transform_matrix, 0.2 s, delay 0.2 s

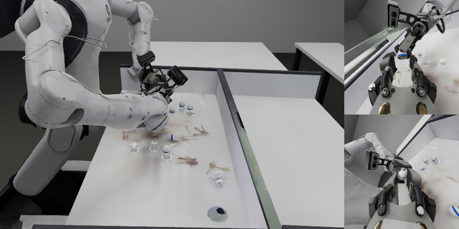R 334 -53 203, 13 99 -4, 69 -12 -71, 23. L 324 -31 192, 45 -89 6, -82 -44 -36, 36. Camera 383 -1096 653, -2 88 -48, 100 2 0
right matrix: 0.711 0.691 0.130 0.334 -0.065 -0.120 0.991 -0.053 0.700 -0.713 -0.040 0.203; gripper: 0.023
left matrix: -0.345 -0.823 0.452 0.324 -0.111 -0.442 -0.890 -0.031 0.932 -0.357 0.061 0.192; gripper: 0.036

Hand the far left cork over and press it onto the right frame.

right matrix: 0.710 0.692 0.132 0.334 -0.066 -0.121 0.990 -0.053 0.701 -0.712 -0.040 0.203; gripper: 0.000
left matrix: -0.345 -0.823 0.451 0.322 -0.111 -0.442 -0.890 -0.026 0.932 -0.357 0.060 0.190; gripper: 0.040
